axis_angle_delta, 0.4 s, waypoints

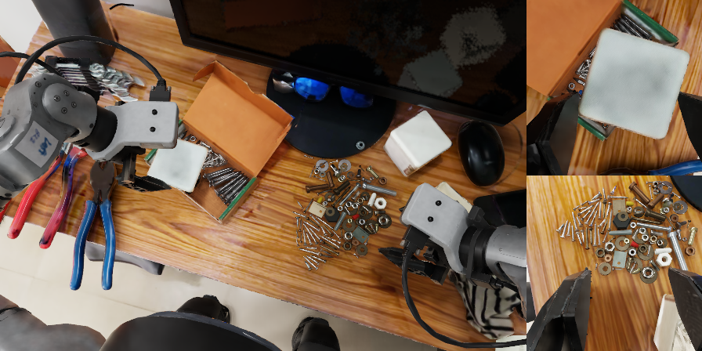R 250 -141 88, 13 60 -79, 97 -25 -3, 55. L 256 168 104, 12 -52 -85, -97 -25 2, 69. Camera 110 -4 669, 27 8 -96, 28 -96 0

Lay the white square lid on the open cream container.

right position: -2.7 5.3 1.0; rotation: 0.94 -0.30 -0.16 19.7; gripper: 8.0
left position: -0.9 -11.5 0.2; rotation: 0.19 0.04 -0.98 9.1; gripper: 2.8
